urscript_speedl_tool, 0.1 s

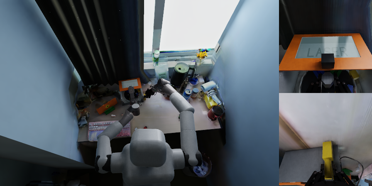R 22 1260 697, -57 82 5, -8 0 -100, 17. L -106 1268 740, -16 42 89, 98 0 18, 26. Camera 1335, -2 87 50, 100 2 0

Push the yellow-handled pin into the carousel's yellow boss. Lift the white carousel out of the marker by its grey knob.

speedl(in_tool([-0.007, -0.003, -0.012, 0.01, -0.03, 0.00]), a=5) # right
rq_move(255) # right
speedl(in_tool([0.000, 0.000, 0.000, 0.00, 0.00, 0.00]), a=5) # left
rq_move(210) # left
